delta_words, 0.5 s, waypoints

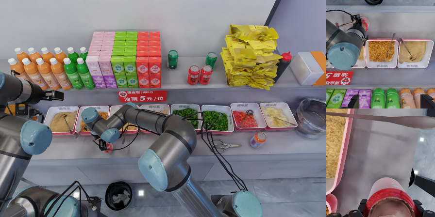R -322 1071 494, 0 100 0, 21 0 -98, 66. L -434 624 477, -1 87 50, -100 1 -5, 88. Camera 1170, 1 82 57, 100 -2 0

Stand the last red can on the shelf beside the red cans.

R right 104 up 145 away 64 cw 2 close 18
